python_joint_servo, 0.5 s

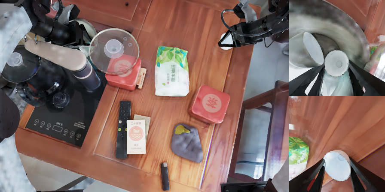R joints -6 140 118 -63 -30 -21, 495 -278 32, 12 48 -87, 31 -85 -43, 55. L joints -3 138 117 -60 27 -4, 496 208 40, 11 -47 -88, -5 -88 46, 54. Camera 163 30 626, 25 -3 -97, -4 -100 2
right.servo_j([-0.101, 2.446, 2.062, -1.108, -0.517, -0.364])
right.gripper.move(0.055)
left.servo_j([-0.048, 2.411, 2.034, -1.041, 0.478, -0.062])
left.gripper.move(0.054)

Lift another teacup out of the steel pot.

right.gripper.move(0.051)
left.servo_j([-0.043, 2.414, 2.092, -1.095, 0.490, -0.061])
left.gripper.move(0.049)
